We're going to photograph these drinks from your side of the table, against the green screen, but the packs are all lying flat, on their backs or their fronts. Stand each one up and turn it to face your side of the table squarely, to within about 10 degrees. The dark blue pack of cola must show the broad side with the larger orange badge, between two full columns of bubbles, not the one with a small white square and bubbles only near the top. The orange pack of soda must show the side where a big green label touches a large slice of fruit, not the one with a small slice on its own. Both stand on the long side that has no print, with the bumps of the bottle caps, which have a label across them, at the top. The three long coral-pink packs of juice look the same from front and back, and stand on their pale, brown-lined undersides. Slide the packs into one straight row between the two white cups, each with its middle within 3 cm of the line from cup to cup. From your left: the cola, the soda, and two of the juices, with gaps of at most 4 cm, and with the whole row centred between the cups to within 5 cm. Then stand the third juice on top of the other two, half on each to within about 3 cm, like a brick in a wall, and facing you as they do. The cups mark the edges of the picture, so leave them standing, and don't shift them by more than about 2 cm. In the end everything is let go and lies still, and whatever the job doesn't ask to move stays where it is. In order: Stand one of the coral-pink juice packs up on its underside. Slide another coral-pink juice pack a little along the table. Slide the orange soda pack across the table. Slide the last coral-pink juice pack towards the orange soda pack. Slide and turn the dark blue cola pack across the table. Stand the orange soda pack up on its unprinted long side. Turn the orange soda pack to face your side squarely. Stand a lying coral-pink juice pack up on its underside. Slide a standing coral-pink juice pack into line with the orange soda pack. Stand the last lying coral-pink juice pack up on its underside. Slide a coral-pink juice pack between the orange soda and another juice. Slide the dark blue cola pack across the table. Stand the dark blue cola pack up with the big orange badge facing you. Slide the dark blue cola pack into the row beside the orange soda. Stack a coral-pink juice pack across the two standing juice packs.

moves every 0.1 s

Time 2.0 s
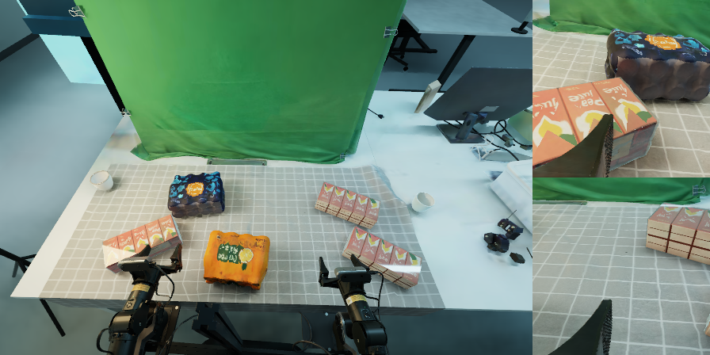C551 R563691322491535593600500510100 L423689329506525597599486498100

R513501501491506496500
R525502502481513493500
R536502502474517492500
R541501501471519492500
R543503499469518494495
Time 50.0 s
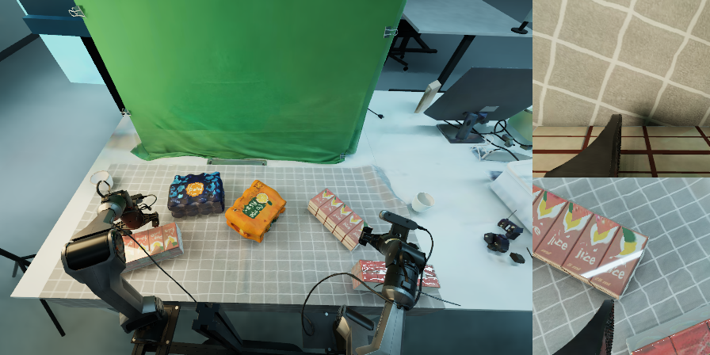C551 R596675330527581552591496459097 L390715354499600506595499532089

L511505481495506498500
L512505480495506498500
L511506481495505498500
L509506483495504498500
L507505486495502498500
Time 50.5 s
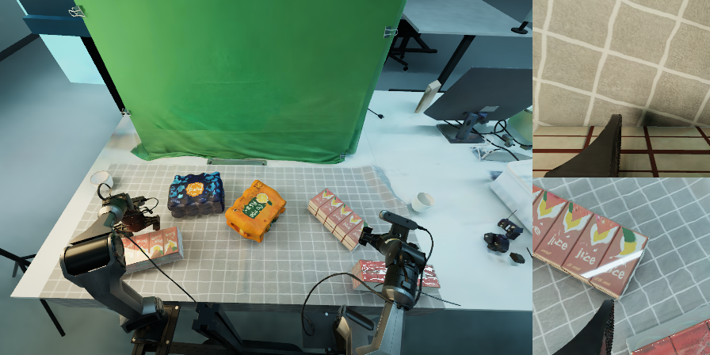C551 R596675330527581552591496459097 L392715352499600506596499527089

L507505487495501498500
L506505487495501498500
L506505487495501498500
L506505488495501498500
L505504490495501498500
L504504491496500498500
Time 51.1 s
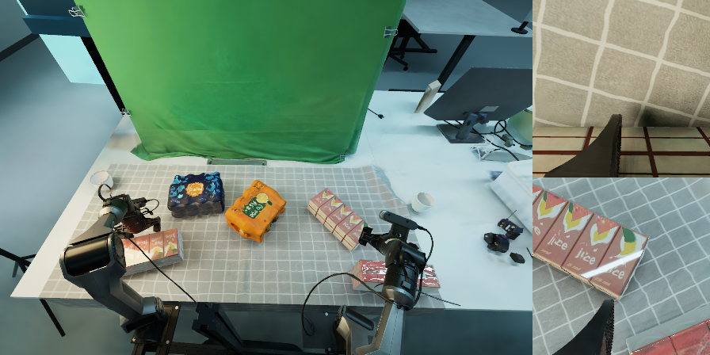C551 R596675330527581552591496459097 L393715350500600504597499526089

L503503493496500499500
L502502495
L501501498
hold
hold
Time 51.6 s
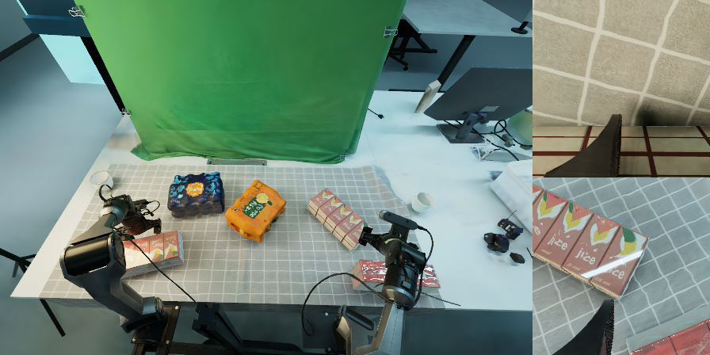C551 R596675330527581552591496459097 L393716348501600501597499525089

hold
L498494507
L496486513
L496470513504499501500
L495454514510499503500
L490447513516495506500
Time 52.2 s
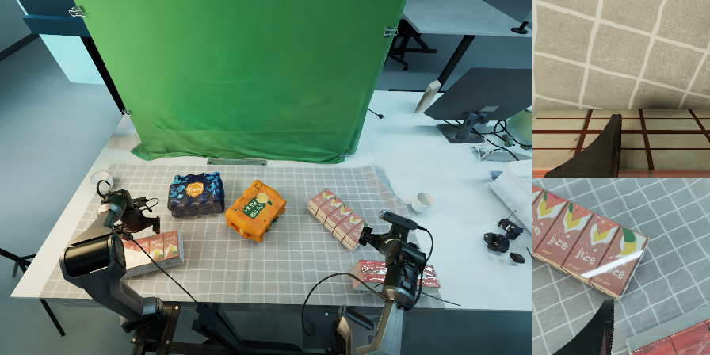C551 R596675330527581552591496459097 L394709347502600497597499525089

L485445512520490508500
L474455508520479508496
L466465503517470506500
L463474498514464504490
L462479495513462503492
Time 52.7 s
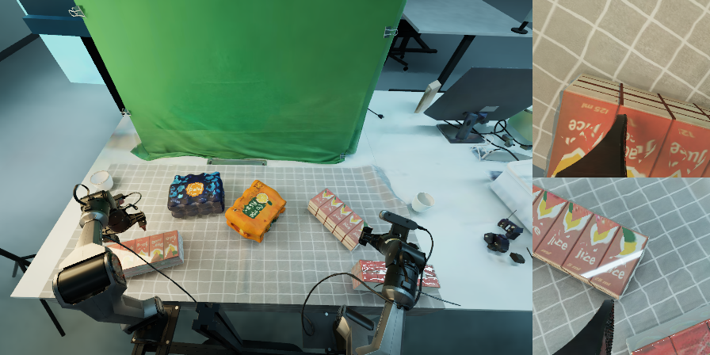C551 R596675330527581552591496459097 L386698343496600508583499555080

L463482493512461503488
L463484491511461503491
L464486490510461503489
L464488488509461503493
L465490486509461503492
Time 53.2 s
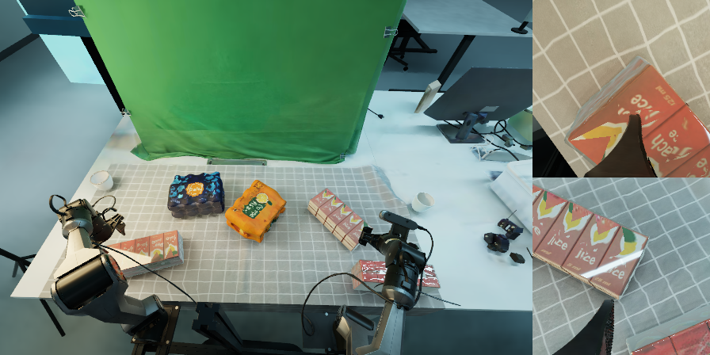C551 R596675330527581552591496459097 L376698333494599508543495590063

L466492485508461503495
L467494483507462502500
L467496483506462502500
L468500481505462501500
L470504480504462501500
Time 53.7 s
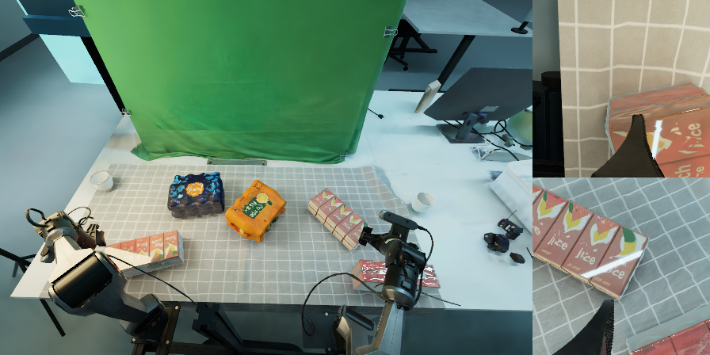C551 R596675330527581552591496459097 L368699323494600505496495600060

L476501489504474503500
L481496499505486505500
L484492506505495506500
L484491508505498507500
L484491509505499507500
L484491509505499507500
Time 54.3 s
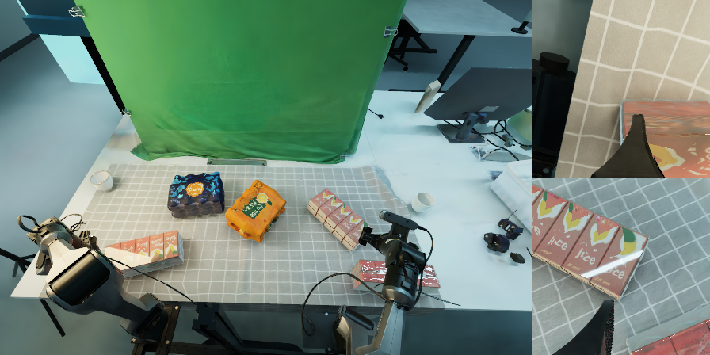C551 R596675330527581552591496459097 L366702319497600502474497597060

L486491508505499506500
L489493507504499505500
L493495504503500503500
L497497503
L499498501
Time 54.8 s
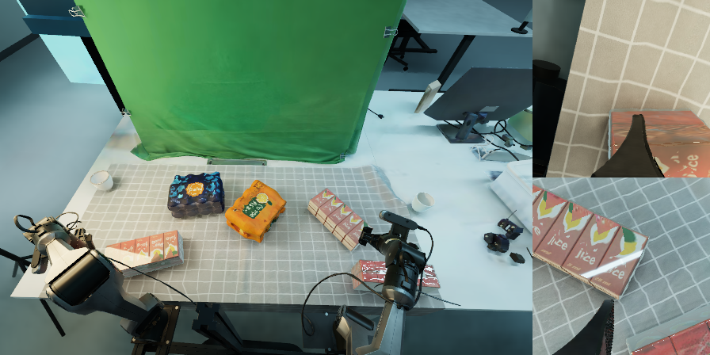C551 R596675330527581552591496459097 L362700320492600505474493596060

hold
hold
hold
hold
hold
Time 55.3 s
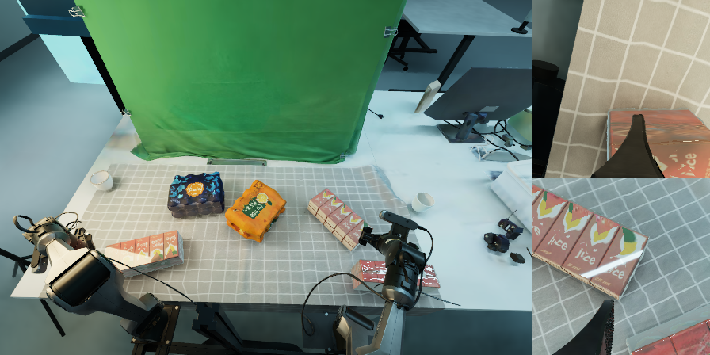C551 R596675330527581552591496459097 L362700320492599506474492596060

L501515501497501496500
L502530501494501492500
L503530501494501492500
L503533500496501494500
L503534500497501497500
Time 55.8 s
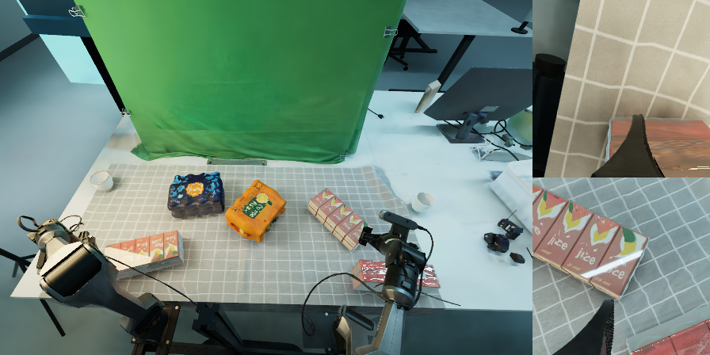C551 R596675330527581552591496459097 L362708320498600502473497596060

L509532502498501498500
L515525503
L526516505
L534510507
L537505512498503498500
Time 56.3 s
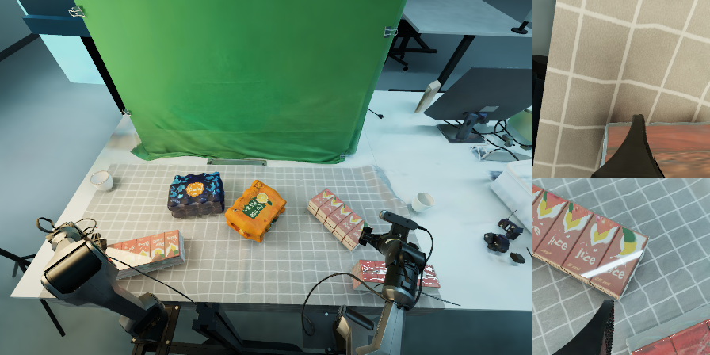C551 R596675330527581552591496459097 L367715323496600503476496597060

L541505516498505497500
L545507516497507496500
L546507515497509495500
L547508513496510495500
L547508512496511495500
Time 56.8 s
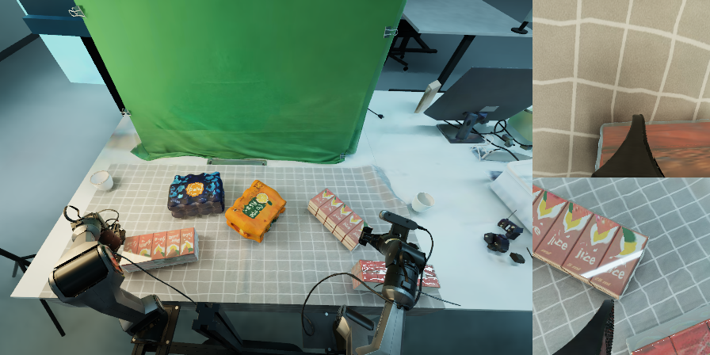C551 R596675330527581552591496459097 L379714332495600505487495599060

L549508510495511495500
L549508507495511495500
L549509505495511495500
L549509503495511496500
L549508502494511496500
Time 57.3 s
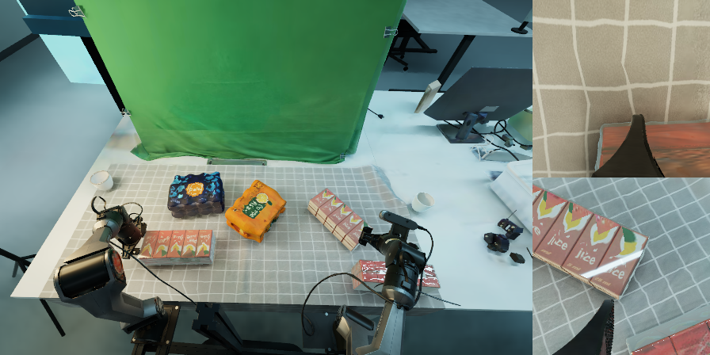C551 R596675330527581552591496459097 L392714339496600506501494600060

L548508501494511496500
L548508499494511497500
L547507497494511497500
L547507496494511497500
L546507494494511498500
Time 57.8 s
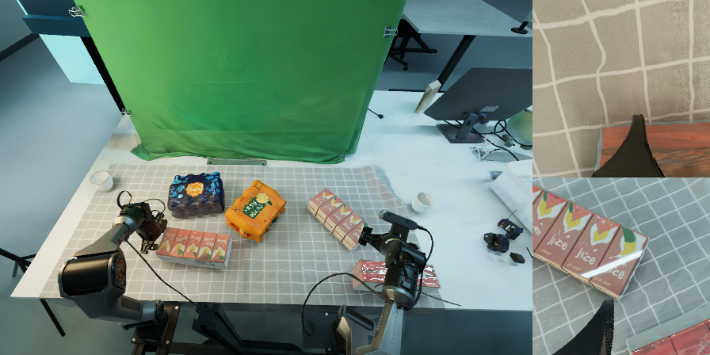C551 R596675330527581552591496459097 L409714344497600506517494598060

L546507493494511498500
L546507492494511499500
L545507491494511499500
L544507490493511499500
L543507489493511500500
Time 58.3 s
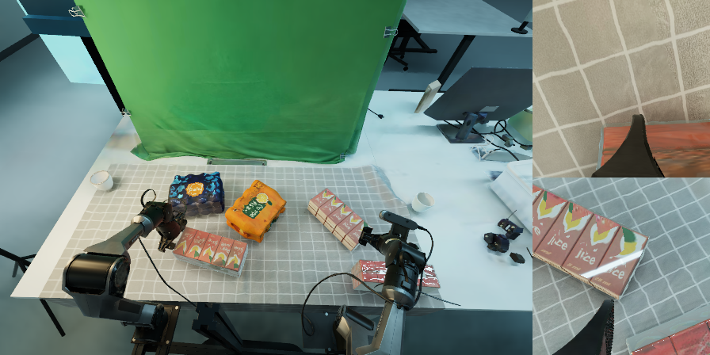C551 R596675330527581552591496459097 L424714345499600507530494595060

L541507489493511500500
L530507488494508500500
L526508487494507500500
L524508487494507500500
L524508487494507501500
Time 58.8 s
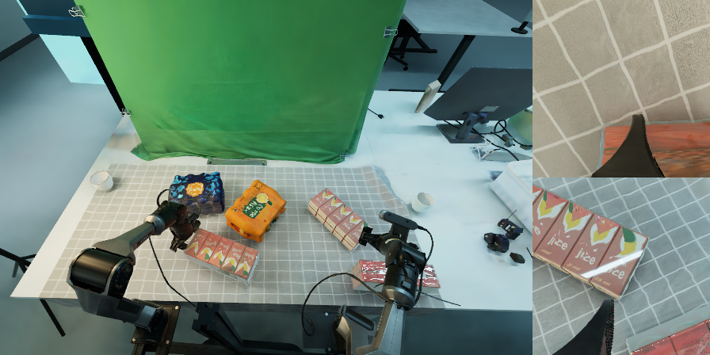C551 R596675330527581552591496459097 L436714345500600506540494591060

L519507487494506501500
L516507487494505501500
L514507487494504501500
L514507487494504501500
L514507487494505501500
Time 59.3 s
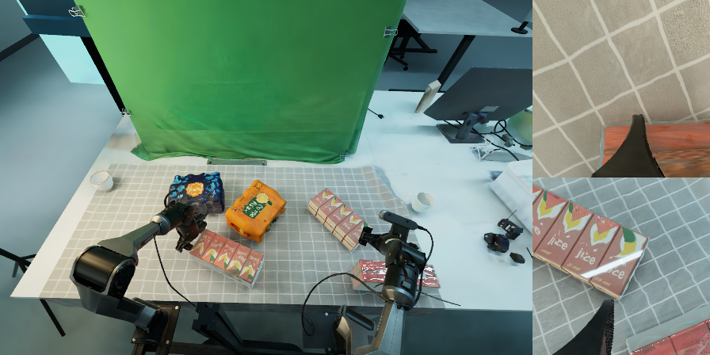C551 R596675330527581552591496459097 L441714344500600506544494589060

L513507487494505501500
L513507487494505501500
L512508487494504501500
L509508487494503501500
L506508487494502501500
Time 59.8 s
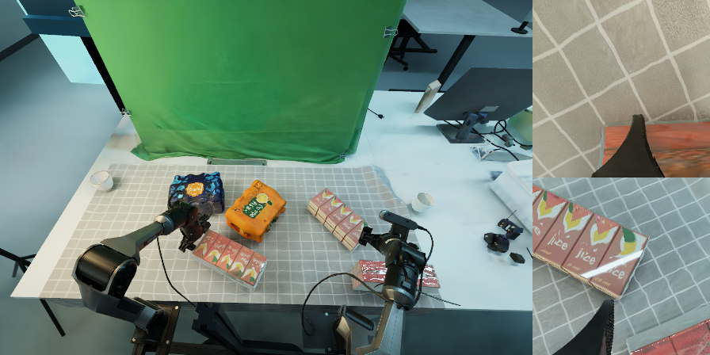C551 R596675330527581552591496459097 L444714344501600506547494588060

L505508487494502501500
L505507487494502501500
L505507487494502501500
L504507488494502501500
L502505490495501501500
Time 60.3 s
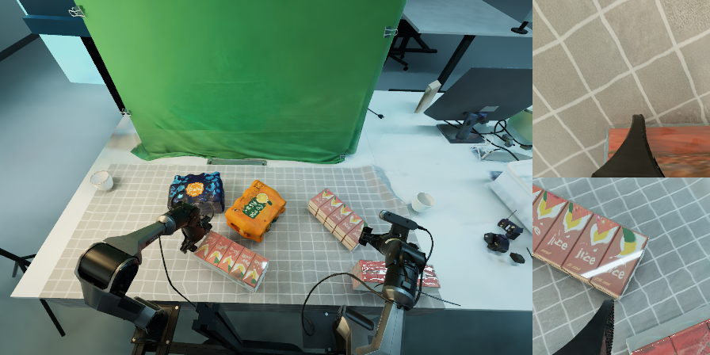C551 R596675330527581552591496459097 L445715343500600503548497588060

L500503493497501501500
L499502496
L499501497
L499501498
L499501498
L498501498
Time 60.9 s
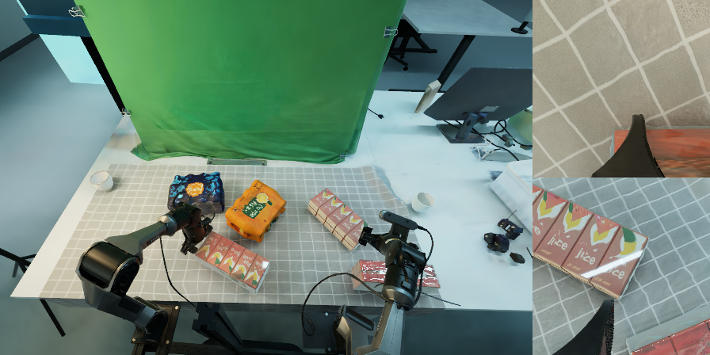C551 R596675330527581552591496459097 L445716341500600501548499587060

L499500499
hold
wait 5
L494494504
L488488507
L489473508502500499500
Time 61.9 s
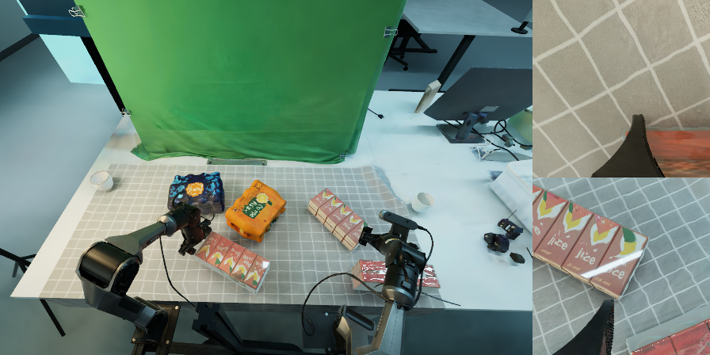C551 R596675330527581552591496459097 L444715339498600498551503586060

L492459512506498498500
L496448520514498496500
L497444526519499495500
L498449542521504495500
L498453557522510496500
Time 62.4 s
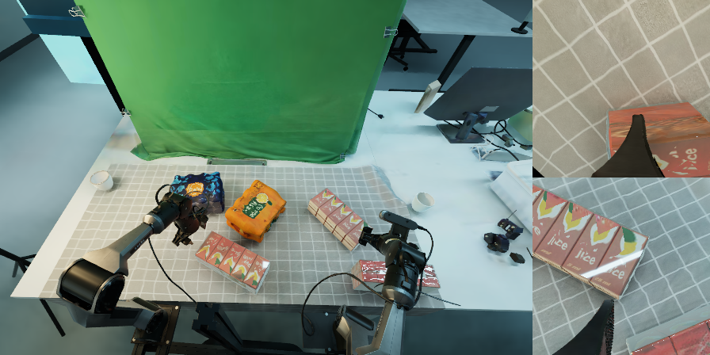C551 R596675330527581552591496459097 L444700344503600509554491583060

L497458567522514499510
L496461570521516501510
L493465572520516503513
L490466574521516504508
L486469576521517506512
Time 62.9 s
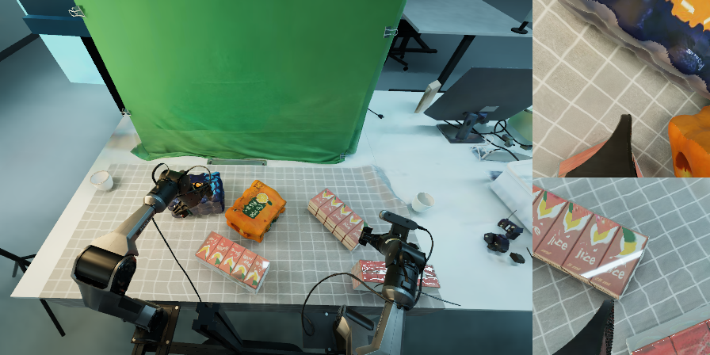C551 R596675330527581552591496459097 L445688367508596527574476563076

L483472577520517508509
L480478577519518510510
L476482577518518511506
L472491576517518513500
L469497575515517514500
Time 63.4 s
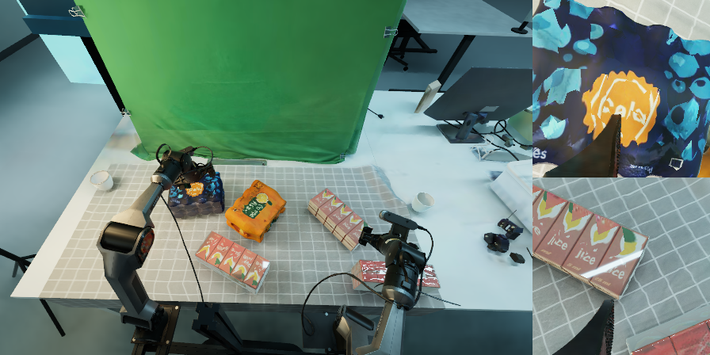C551 R596675330527581552591496459097 L442686396508591540593478531089

L467506570513516514500
L464512567512515514500
L470505547510509510500
L478495530509503506500
L484485518509498502500
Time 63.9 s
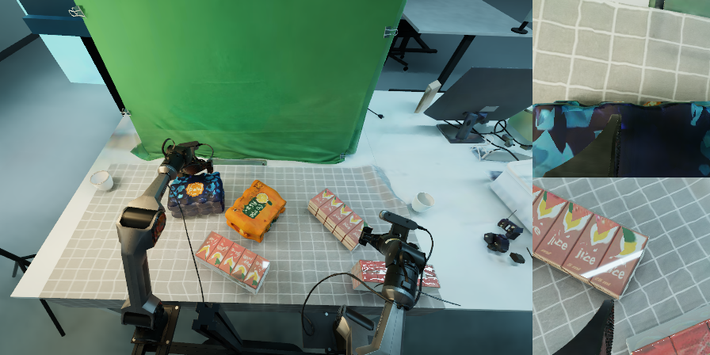C551 R596675330527581552591496459097 L436695412506590542599489511089

L486481516509497501500
L486481515509496501500
L486481514509496501500
L488485511507497500500
L492489507504498500500
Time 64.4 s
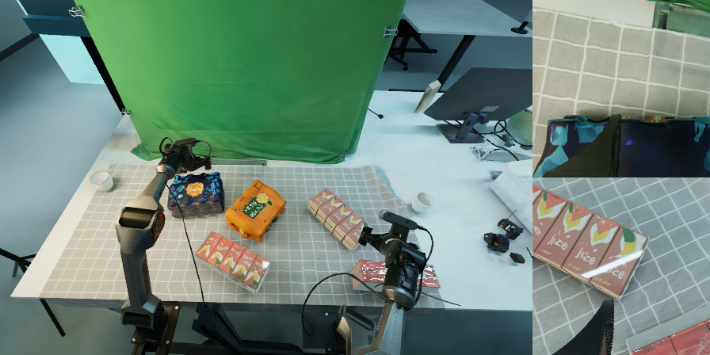C551 R596675330527581552591496459097 L433692415504588548599489512089

L496492503
L500496501
hold
hold
hold
L498512505497500500500
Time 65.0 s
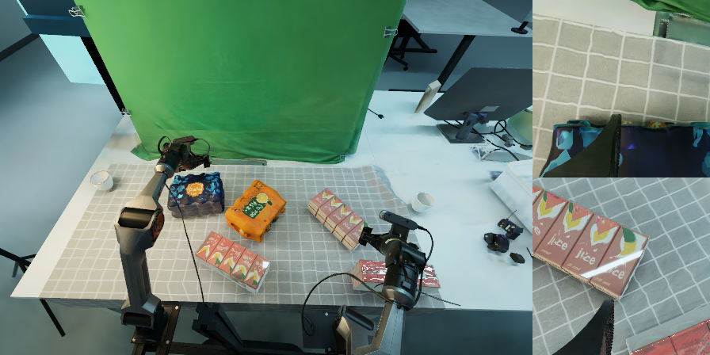C551 R596675330527581552591496459097 L432690416504587550599488513089

L496525510494499499500
L495536512491499500500
L495543510489500500500
L496541508489501500500
L497537508490501500500
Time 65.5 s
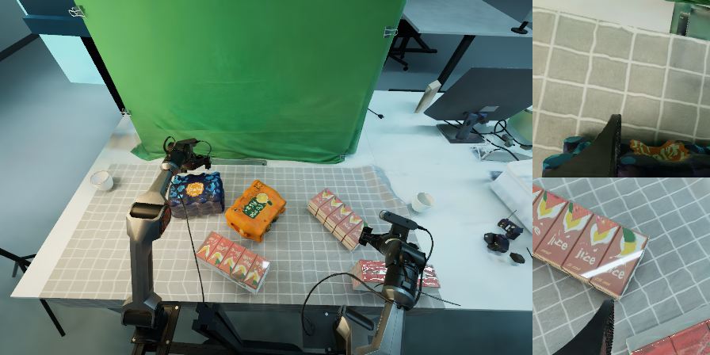C551 R596675330527581552591496459097 L430701422502591542598491515089

L500529499490501499500
L503522490490501499500
L510515485492509501500
L517511484494517503500
L522510481494523505500
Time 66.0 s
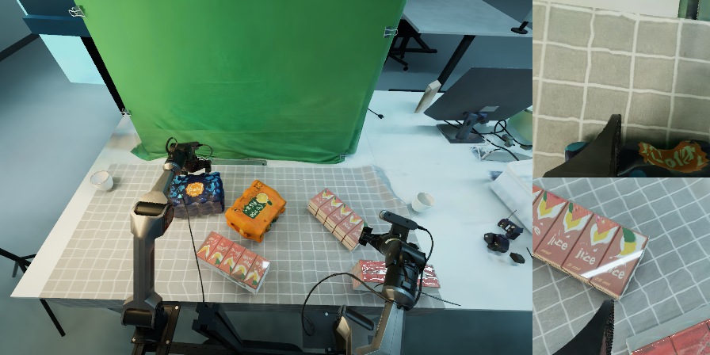C551 R596675330527581552591496459097 L430705422502593538600495507089

L526510480494524506500
L529512475492527507500
L531517470490528507500
L526521460486527507500
L522525452484525507500
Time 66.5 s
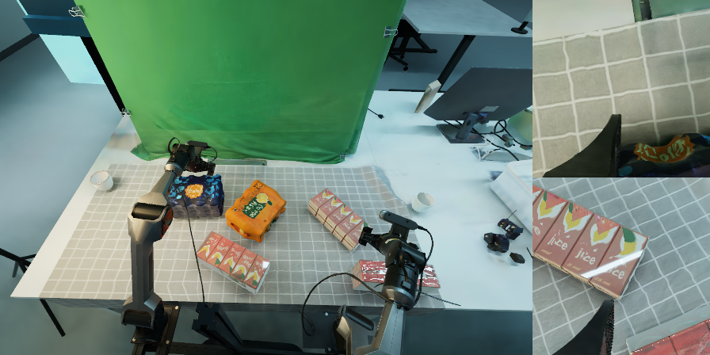C551 R596675330527581552591496459097 L436701419504591540598503482089

L517527446482523507500
L512529443481523507500
L507530442480522507500
L503530441480522508500
L498531439480522508500
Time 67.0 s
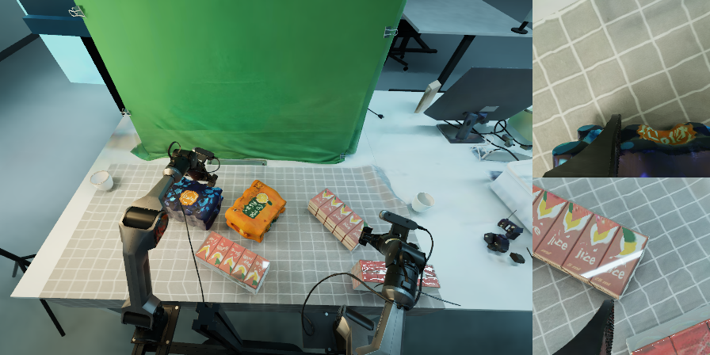C551 R596675330527581552591496459097 L441700406507594533589509456089

L494531438480522508500
L492532438479522508500
L489532439479521509500
L485532439479521509500
L482531439479521509500
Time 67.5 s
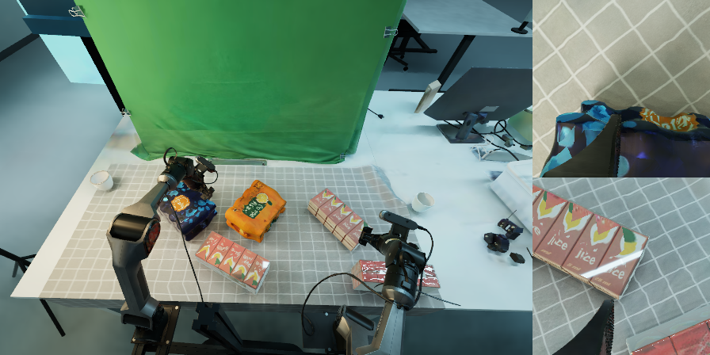C551 R596675330527581552591496459097 L440700393508596526576511436089

L479531438479522508500
L476531438479522508500
L473531438479521508500
L470531439479521508500
L468531439479520507500
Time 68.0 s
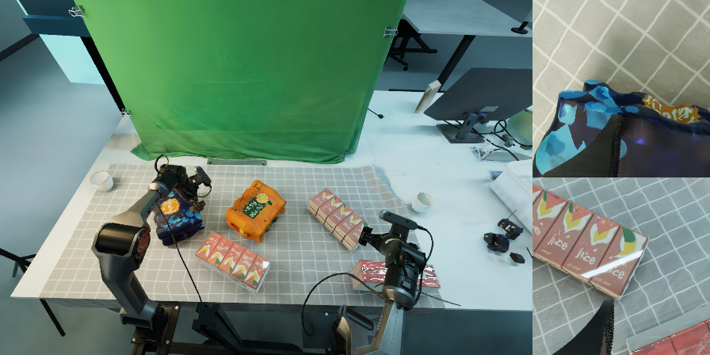C551 R596675330527581552591496459097 L436700380506598521556514418089

L466531439479519507500
L464532439479518506500
L463532439479517506500
L463531443479515505500
L464531445480513505500
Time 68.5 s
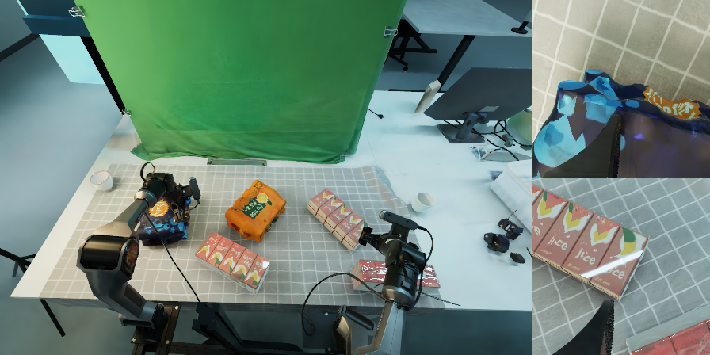C551 R596675330527581552591496459097 L428700371505598518533515407089

L466531447480512504500
L467530448481511504500
L467530448481508503500
L467530448481506502500
L474529453481502502500
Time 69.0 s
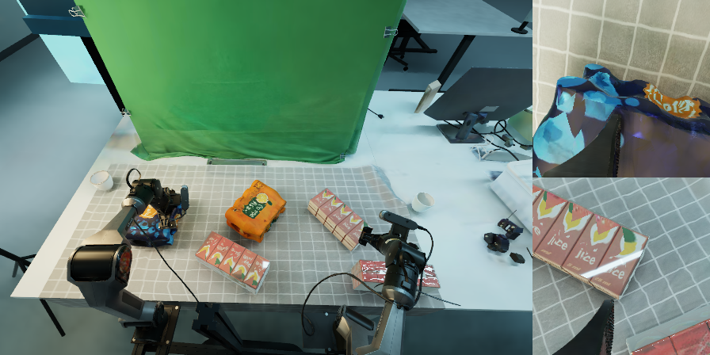C551 R596675330527581552591496459097 L419701365503599517517516403090

L481529458481499501500
L486529461481497501500
L488529462481497501500
L488528463481497501500
L489528463481497501500
L489528463481497501500
L489528463481497501500
L489528463481497501500
L489528463481497501500
L489528463481497500500
L490528463481497500500
L490528463481497501500
L490528463481497501500
L490528463481497500500
L490528463481497500500
L490527464481497500500
L500500500500500500500
hold
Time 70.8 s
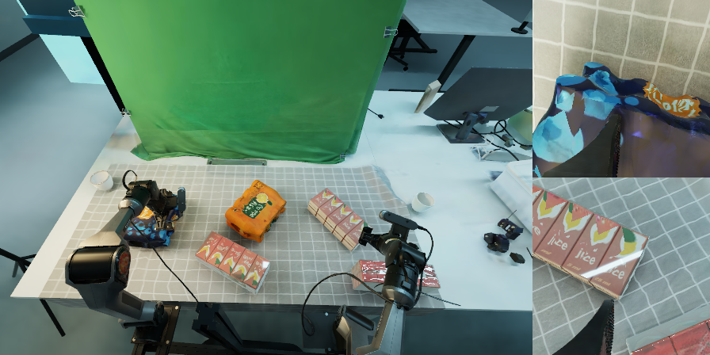C551 R596675330527581552591496459097 L417701364503599517516516403090

L499504496
L499505495497500500500
L499506494497500500500
L499506495497500500500
R499504513499490493500 L504496498
R498507526497479486500 L509487500
R495510535497471480500 L510476502
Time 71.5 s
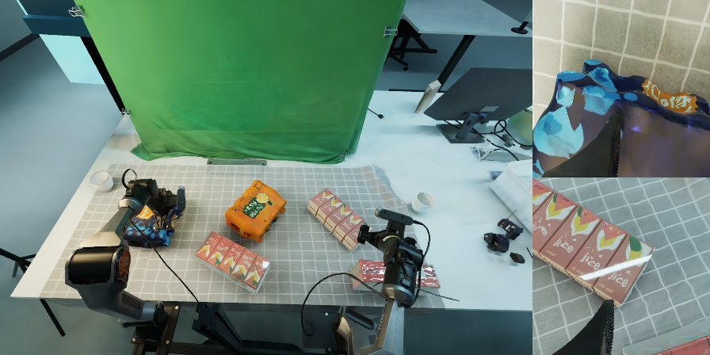C551 R596674334527578556595489470097 L417699363502599515516515402090

R492514538496469477500 L511468504
R488516538497468477500 L500465497505491498500
R484516537497468477500 L488465488510482498500
R480516536498468477500 L479466480514473497505
R476516535498468477500 L474469474516468496505
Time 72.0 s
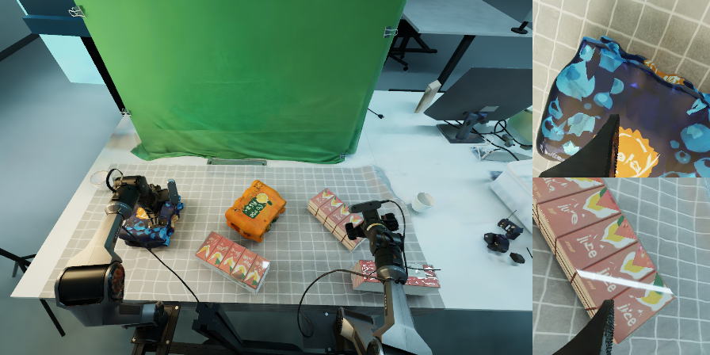C551 R591680348524574563592463509097 L415687360500598522532521407092

R471516533500467478500 L474473472518467495506
R468516532500467478500 L475475472520467495500
R463517529501467479500 L477477472521467495500
R460517527502467479500 L480479472522467495500
R456518523503467480500 L483481472523467495500
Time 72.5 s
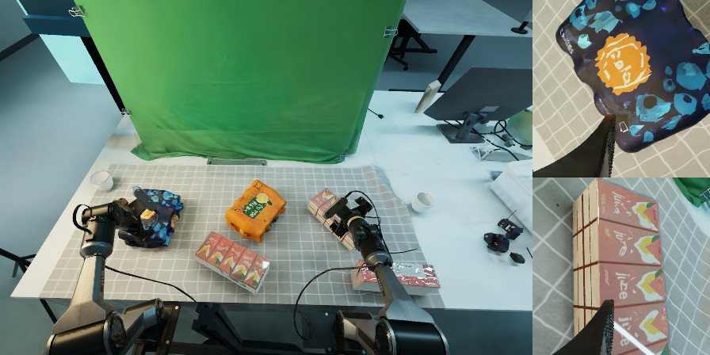C551 R578685361513568572564439546097 L402678346490590542571536439097

R453518520503466480500 L484483472523467494500
R449518516504466481500 L490487483517478496500
R447519513505465481500 L496491494510489498500
R445520508506465482500 L500494503506497499500
R443520505506465483500 L501495504504499500500
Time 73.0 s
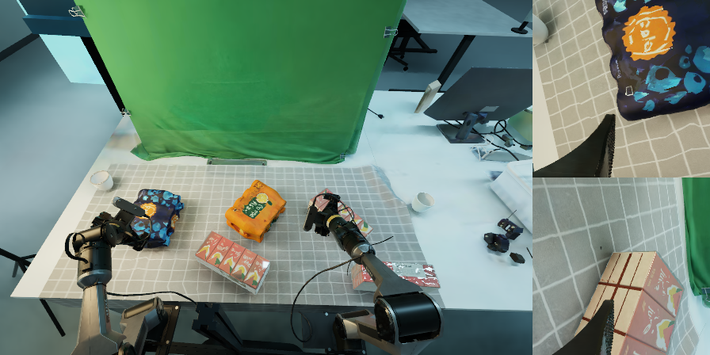C551 R556692369491562578514423563097 L398675338480583552586541469097

R440520499507465484500 L501495505504500500500
R439520494508465485500 L502495504504500500500
R438521488509465486500 L501496504
R438521484509465487500 L502497503
R438521478509465489500 L502499502
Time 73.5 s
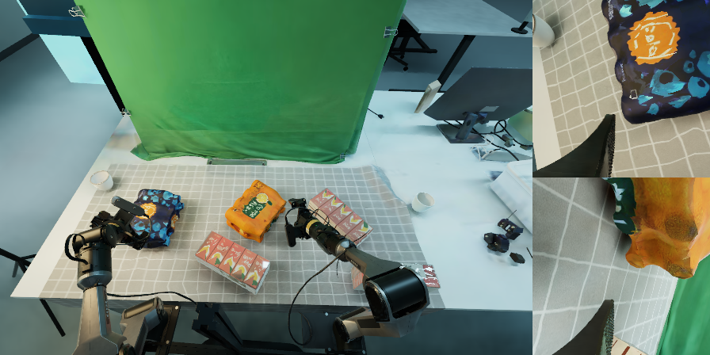C551 R530699367465558574470418549097 L397674339479581555586542470097

R438521474510465490500
R458515480507476493500
R479509488504487496500
R495506495501495498500
R499506496
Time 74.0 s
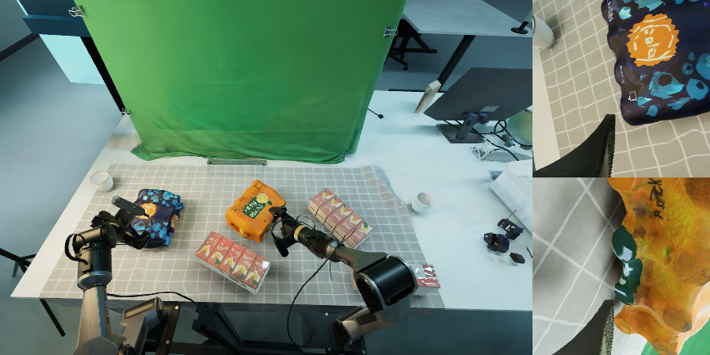C551 R517702363450555567453418532097 L398674339479581555586542471097

R500506497
R501506497
R501505498
R501503499
hold
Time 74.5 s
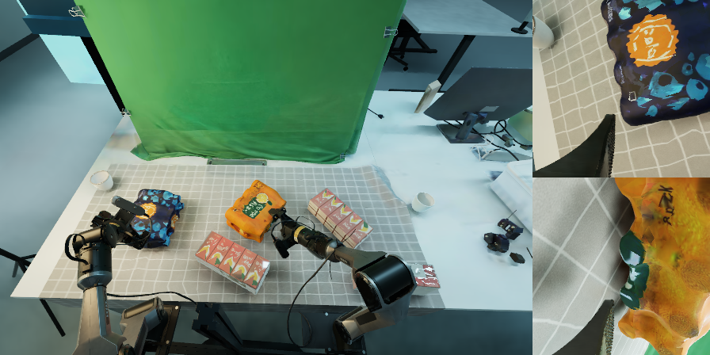C551 R517703362450556566452419532097 L398674339479581555586542471097

hold
hold
R498505503501501502500
R495509505502501504500
R495507504502501504500
R494506505503501504500
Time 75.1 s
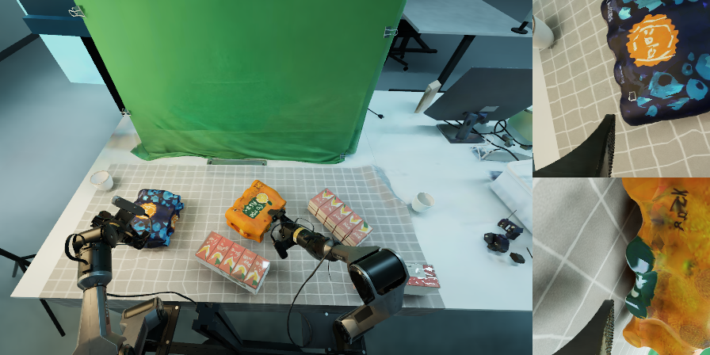C551 R516706363448554566453417531097 L398674339479581555586542471097

R494505505503501504500
R494506505503500503500
R495504503502500502500
R495504502502500502500
R496505502
